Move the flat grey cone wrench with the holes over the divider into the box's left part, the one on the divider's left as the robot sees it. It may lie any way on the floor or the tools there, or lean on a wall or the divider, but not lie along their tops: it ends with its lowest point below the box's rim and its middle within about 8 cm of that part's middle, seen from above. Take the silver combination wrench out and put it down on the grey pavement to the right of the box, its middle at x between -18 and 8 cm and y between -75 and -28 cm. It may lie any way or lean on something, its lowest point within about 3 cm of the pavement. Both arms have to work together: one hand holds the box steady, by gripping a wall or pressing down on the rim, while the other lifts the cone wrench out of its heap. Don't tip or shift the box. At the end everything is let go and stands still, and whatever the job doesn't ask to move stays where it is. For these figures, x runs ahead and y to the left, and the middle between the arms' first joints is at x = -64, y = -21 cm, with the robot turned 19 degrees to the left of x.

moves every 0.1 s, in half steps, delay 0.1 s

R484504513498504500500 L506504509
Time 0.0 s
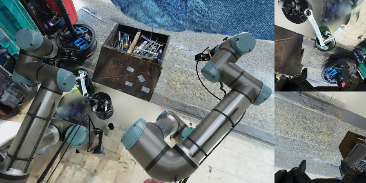C562 R595663387502588548400500504087 L409664391501588547400501502088

R467506528494506501500 L514506520500504500500
R426514564487514504491 L531518549498508500493
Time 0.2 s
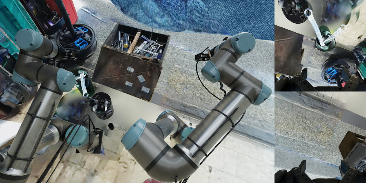C562 R594663387502588547400500504087 L409664391501588547400501502088

R387522596481522506491 L550526574498512500493
R354526624475528507483 L567536602498516500487
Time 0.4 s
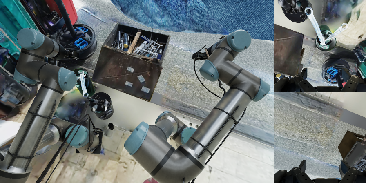C562 R590664391502590544400499507087 L411665394502589546400500504088

R329532643471534507483 L581542619498520500487
R315534656469536508482 L589546632498522500487
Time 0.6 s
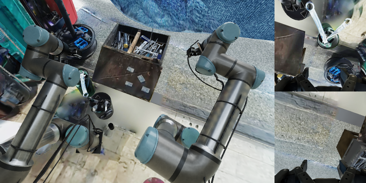C562 R584665397503591540401498512080 L414667398503589546400500506081

R306536662467538508485 L595548639496524501488
R302536662467538508483 L595550643496524501488
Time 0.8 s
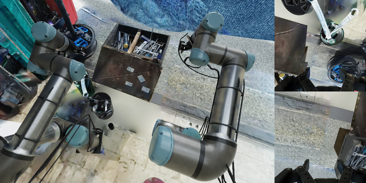C562 R571668408504595532402496521071 L421670408506589545401500512075

R300538663467538508486 L598552645496524501489
R298540663467538506482 L598552645496524501487
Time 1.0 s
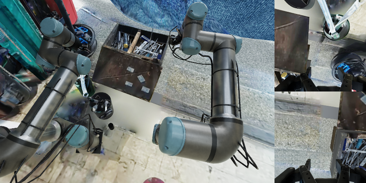C562 R559670418504597525404496529064 L426673417508590544401500517069

R298540663465540506485 L598552645496524501489
R299548657465538508484 L595550639498524500487
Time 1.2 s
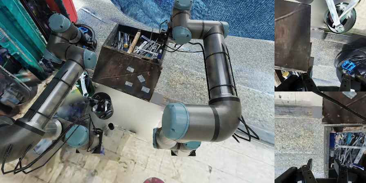C562 R547672428504598518407497537056 L432676425509590543402500521064

R300556651467538508486 L592548634498522500489
R319562631473532509490 L580542617498520500491
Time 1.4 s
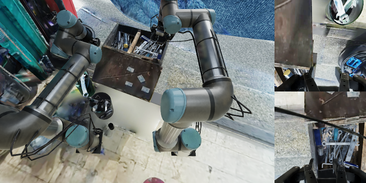C562 R535674438504599510411499545048 L438679434511590541403500526057

R333566612479528508492 L569536601498516500492
R371558583485520507495 L553528578498514500495
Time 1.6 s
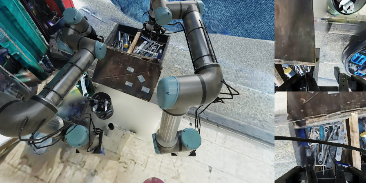C562 R524678446502600505414500551043 L442682441513590541405500530052

R401548561489514504500 L539520558498510500500
R436532538492508503500 L527514538500506500500
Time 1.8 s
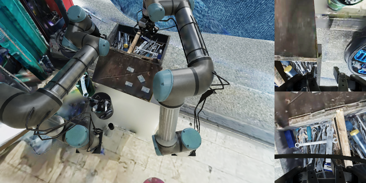C562 R517681450501600502416500554041 L445683445514591540405500532049

R462520523496506501500 L516508523
R480512512 L510504512
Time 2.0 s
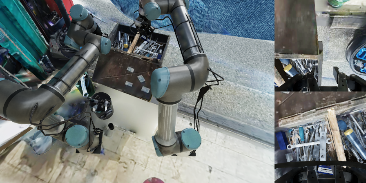C562 R514683452501600501417500555040 L446684447514591540406500533049

R489506506 L505502507
R494504503 L505500503
